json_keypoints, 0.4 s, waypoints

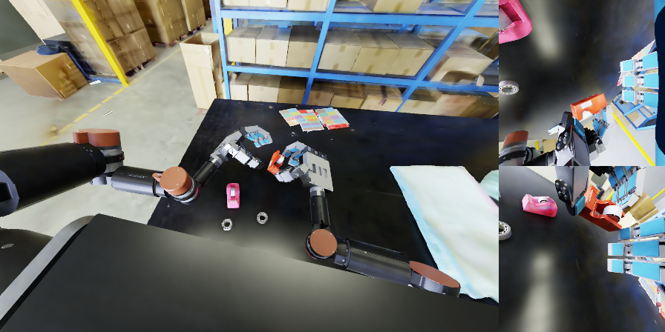R 532 -33 146, 16 55 -82, -90 43 12, 67, tips -99 -51 144, -129 -154 145, -84 -144 139, -56 -159 135. L 544 65 180, -6 -74 -67, 98 8 -18, 105, tips -104 46 144, -133 169 142, -106 187 141, -74 197 139. Base. Head 11 52. Camera 129 13 650, 61 14 -78, 21 -98 -1
{"right": {"points": [513.5, -99.0, 244.2, 571.5, -51.4, 140.9, 493.1, -14.1, 151.1], "thumb": [-99.0, -50.5, 144.2], "index": [-128.7, -153.6, 144.8], "middle": [-83.9, -144.4, 138.9], "ring": [-56.0, -158.7, 135.3]}, "left": {"points": [551.8, 154.0, 260.3, 605.6, 70.1, 169.0, 483.3, 60.3, 190.9], "thumb": [-103.9, 46.0, 144.3], "index": [-133.5, 169.0, 142.4], "middle": [-105.7, 187.0, 140.8], "ring": [-73.7, 197.4, 139.1]}, "base": [0.0, 0.0, 0.000], "head": [0.200, 0.900]}

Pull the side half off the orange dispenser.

{"right": {"points": [513.5, -99.0, 244.2, 570.5, -50.9, 140.9, 493.9, -14.4, 151.0], "thumb": [-99.0, -50.4, 144.2], "index": [-128.6, -153.4, 144.8], "middle": [-84.0, -144.6, 139.0], "ring": [-56.2, -159.0, 135.4]}, "left": {"points": [543.1, 118.9, 235.1, 599.8, 34.3, 145.4, 475.3, 23.7, 166.2], "thumb": [-103.9, 46.2, 144.3], "index": [-133.2, 168.7, 142.4], "middle": [-105.9, 187.3, 140.7], "ring": [-73.7, 197.6, 139.1]}, "base": [0.0, 0.1, 0.001], "head": [0.199, 0.899]}
